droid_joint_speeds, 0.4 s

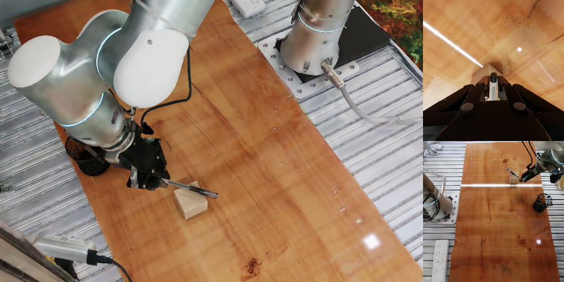R joints 12 -37 6 92 18 25 51, 540 180 85, -30 27 -92, -68 -73 1, 10. Camera 633 544 995, -23 -39 -89, -88 48 2

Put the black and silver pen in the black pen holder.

[0.27, 0.39, -0.17, 0.40, -0.49, 0.43, 0.36, 1.00]
